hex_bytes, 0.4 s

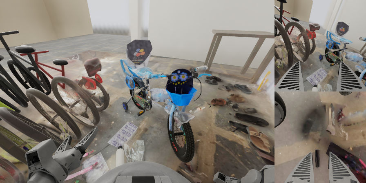R 478 899 203, -10 99 10, 65 -1 76, 52. L -240 429 304, -2 33 95, 94 -32 12, 119. Base. Camera 997, 0 56 83, 100 0 0

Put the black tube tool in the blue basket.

62B71F9C381285F7C58F9800800800800800800024800800800
